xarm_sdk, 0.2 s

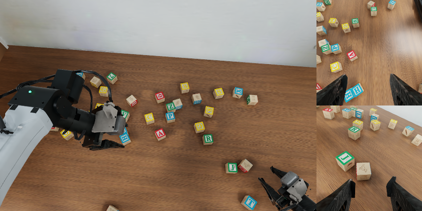R 263 -340 79, 71 56 -43, 66 -73 15, 53. L 309 110 207, 0 -73 -68, -100 -1 1, 60. Camera 152 -12 747, 43 5 -90, 10 -99 -1
right.set_servo_cartesian([262.5, -339.9, 78.7, 160.7, -63.0, 59.5])
right.set_gripper_position(428)
left.set_servo_cartesian([309.0, 110.1, 206.9, 178.9, -47.2, -88.4])
left.set_gripper_position(492)

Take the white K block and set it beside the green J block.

right.set_servo_cartesian([260.9, -340.8, 79.2, 160.3, -62.5, 59.8])
right.set_gripper_position(426)
left.set_servo_cartesian([309.0, 110.1, 206.9, 179.1, -47.2, -88.6])
left.set_gripper_position(489)
